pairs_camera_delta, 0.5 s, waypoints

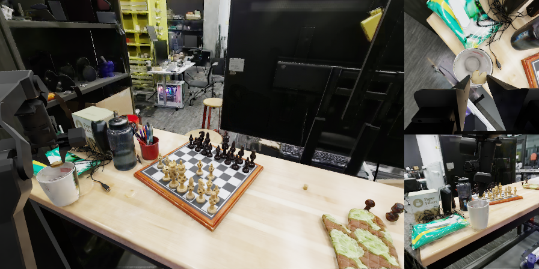R -429 78 571, -14 77 63, 88 -19 44, 28. Camera 524, 4 -88 -48

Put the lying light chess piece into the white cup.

position x=-11 y=+7 z=+11 rotation rx=+0.0 ry=-0.4 rz=-0.2 grip=-28
